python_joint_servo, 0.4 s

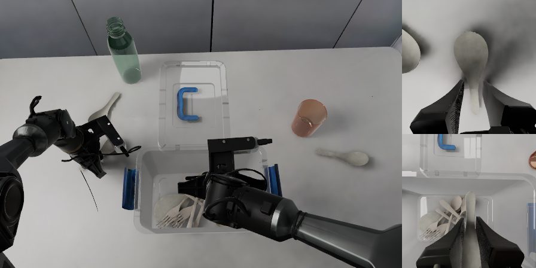R joints 61 99 -67 -25 57 74, 240 -40 137, 38 -4 -92, -2 -100 4, 18. L joints -3 115 -62 -11 39 60, 353 267 13, 6 -9 -99, -80 -60 0, 27. Camera 45 10 834, 40 -2 -92, -5 -100 0
right.servo_j([1.059, 1.725, -1.174, -0.429, 0.991, 1.294])
right.gripper.move(0.018)
left.servo_j([-0.051, 2.004, -1.085, -0.200, 0.679, 1.050])
left.gripper.move(0.027)

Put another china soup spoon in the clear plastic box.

right.servo_j([1.096, 1.919, -1.119, -0.530, 0.796, 1.466])
right.gripper.move(0.000)
left.servo_j([-0.056, 1.977, -1.098, -0.182, 0.722, 1.022])
left.gripper.move(0.000)
